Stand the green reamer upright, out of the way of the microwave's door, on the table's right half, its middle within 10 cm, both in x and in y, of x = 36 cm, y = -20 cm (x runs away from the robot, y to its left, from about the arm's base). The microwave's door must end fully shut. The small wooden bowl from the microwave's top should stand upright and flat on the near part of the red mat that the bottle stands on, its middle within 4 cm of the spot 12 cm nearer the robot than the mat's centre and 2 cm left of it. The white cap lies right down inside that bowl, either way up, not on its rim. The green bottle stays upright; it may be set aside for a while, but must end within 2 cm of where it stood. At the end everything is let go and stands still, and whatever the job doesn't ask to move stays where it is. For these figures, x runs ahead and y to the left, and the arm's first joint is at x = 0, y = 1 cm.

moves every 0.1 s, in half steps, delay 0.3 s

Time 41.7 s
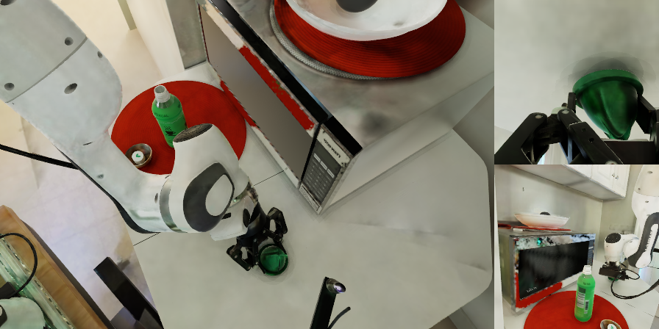C563 R511682281540580456572501569053e417541305

R452502496
R472504493
R480506492
R485506495
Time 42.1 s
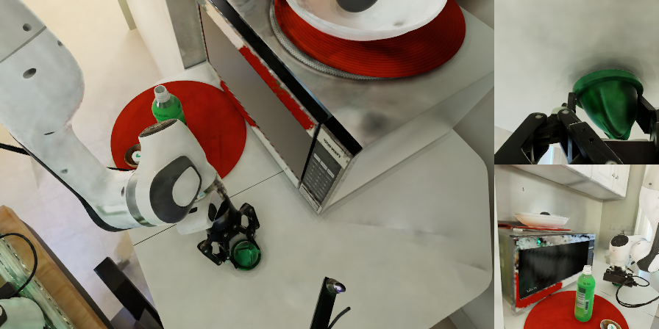C563 R498683283540581456572502569053e408539307

R487506494
R487506494
R487506494
R487506494500500500531
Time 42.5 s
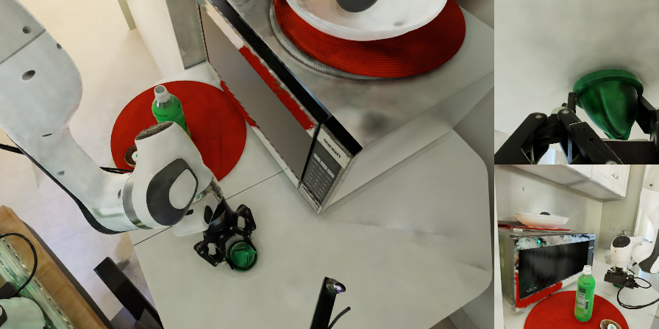C563 R496684283539581457573501569053e407539307

R487506494500500500531
R487506494500500500531
R490504495501500497523
R490498497501500497514
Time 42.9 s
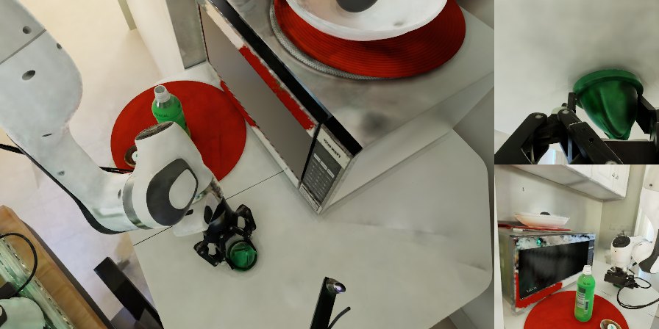C563 R496684283539581457573501569061e407540308

R493494498499500498505
R496490499
R500490500
R501490497
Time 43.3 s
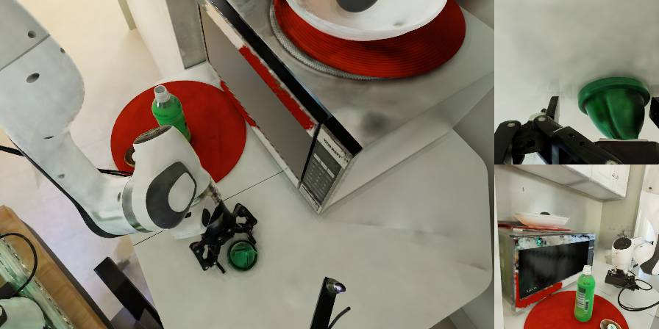C563 R495686282540581457573501568084e407541308

R501492497
R499494498
R497496499
hold
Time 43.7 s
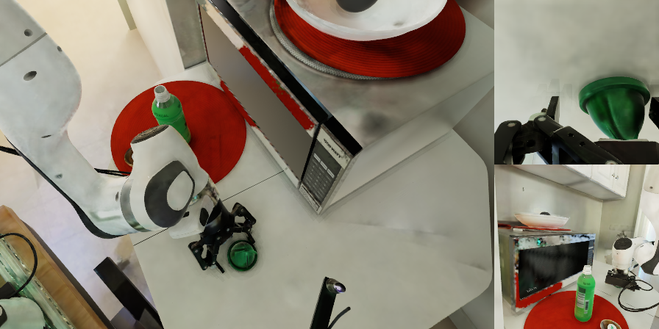C563 R495685282540581457573500569083e406541309

hold
hold
hold
hold
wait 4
